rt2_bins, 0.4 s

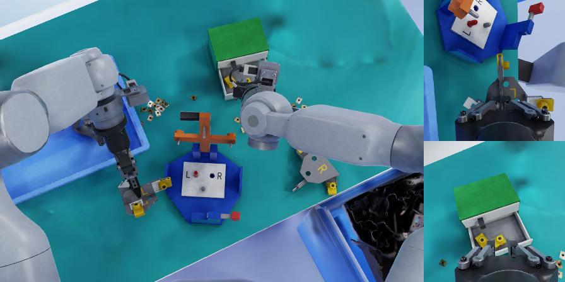R 612 -96 78, 59 1 -81, -9 -99 -8, 21. L 343 160 100, -65 -22 -73, -67 -29 69, 4. Camera 115 3 1254, 29 0 -96, -2 -100 0

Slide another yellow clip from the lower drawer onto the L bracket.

0 128 131 120 119 137 125 192 128 128 128 128 128 128 255
